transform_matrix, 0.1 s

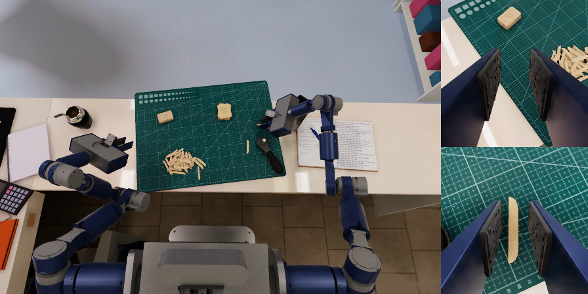R 581 -214 22, 14 48 -87, 96 -28 0, 22. L 425 300 178, 54 -35 -76, -50 -87 5, 24. Camera 70 -22 1127, 34 -1 -94, 1 -100 2
right matrix: 0.246 0.960 0.137 0.581 0.833 -0.282 0.477 -0.214 0.496 -0.003 -0.868 0.022; gripper: 0.022
left matrix: 0.680 -0.497 0.539 0.425 -0.354 -0.866 -0.353 0.300 0.642 0.049 -0.765 0.178; gripper: 0.024

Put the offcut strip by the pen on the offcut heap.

right matrix: 0.250 0.959 0.132 0.581 0.831 -0.283 0.479 -0.214 0.497 -0.010 -0.868 0.019
left matrix: 0.673 -0.506 0.539 0.424 -0.359 -0.861 -0.361 0.296 0.647 0.049 -0.761 0.178
